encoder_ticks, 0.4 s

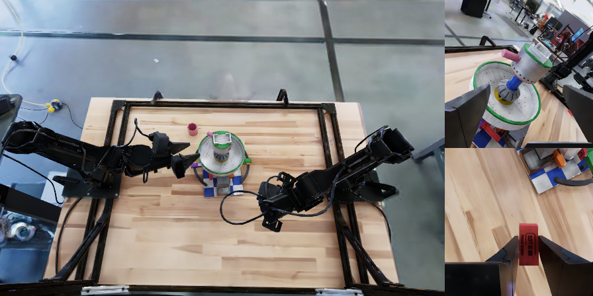R joints 27 89 70 -57 15 46, -106 -151 149, 13 31 -94, 93 -36 1, 19. L joints -7 62 31 15 -32 -42, 44 105 234, 42 -87 -24, -69 -49 53, 79. Camera -314 6 1024, 42 0 -91, 1 -100 1
2356,3060,2843,1399,2215,2566,19,1969,2758,2400,2224,1679,1568,79

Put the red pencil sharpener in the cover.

2230,3151,3062,1321,2139,2368,0,1969,2758,2400,2224,1679,1568,80
